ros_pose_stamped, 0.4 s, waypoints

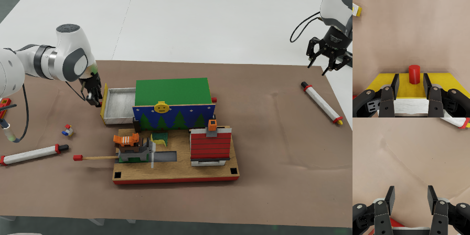R 625 -495 263, -1 0 -100, -71 -70 1, 51. L 598 343 74, -2 0 -100, 100 7 -2, 44. Camera -2 -10 827, 57 2 -82, 4 -100 0
right_pose: {position: {x: 0.6255, y: -0.4951, z: 0.2633}, orientation: {x: 0.922, y: -0.386, z: -0.002, w: 0.003}}
right_gripper: {position: 0.0510}
left_pose: {position: {x: 0.5981, y: 0.3435, z: 0.0741}, orientation: {x: -0.682, y: -0.732, z: 0.008, w: 0.009}}
left_gripper: {position: 0.0443}

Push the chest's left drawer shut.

right_pose: {position: {x: 0.6257, y: -0.4952, z: 0.2631}, orientation: {x: 0.922, y: -0.386, z: -0.002, w: 0.003}}
right_gripper: {position: 0.0511}
left_pose: {position: {x: 0.6031, y: 0.3463, z: 0.0766}, orientation: {x: -0.676, y: -0.737, z: 0.003, w: 0.002}}
left_gripper: {position: 0.0436}
